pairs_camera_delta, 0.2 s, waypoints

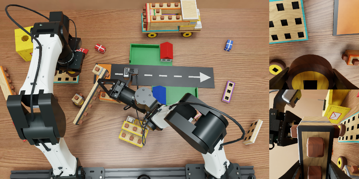R -120 -25 824, -88 -46 15, 7 20 98, 31. L -229 -75 842, 0 33 94, 99 11 -4, 51. Camera 908, 1 -34 -94

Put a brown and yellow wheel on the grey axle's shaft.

R: position x=+0 y=+0 z=+0 rotation rx=+0.0 ry=+0.1 rz=+0.0 grip=-13 | L: position x=+41 y=-10 z=-62 rotation rx=+6.0 ry=+4.3 rz=+7.9 grip=-13
